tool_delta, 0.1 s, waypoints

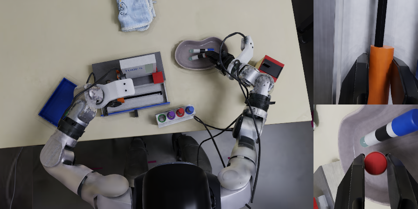R 169 877 297, -58 57 58, 52 81 -28, 16. L -122 894 150, 39 92 6, 18 -1 -98, 18. Camera 921, 0 99 15, 100 0 0

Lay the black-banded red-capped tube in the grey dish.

R500502500500499501484 L500500500500500502482
